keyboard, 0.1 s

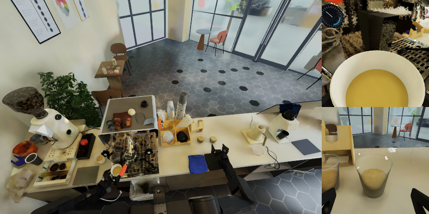R 494 1134 591, -2 7 100, 100 0 2, 98. L -369 1058 348, 51 16 85, 86 -2 -51, 76. Camera 1222, -2 72 70, 100 3 0

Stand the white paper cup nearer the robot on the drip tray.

R> z2 L> d10 f1 w8 e2
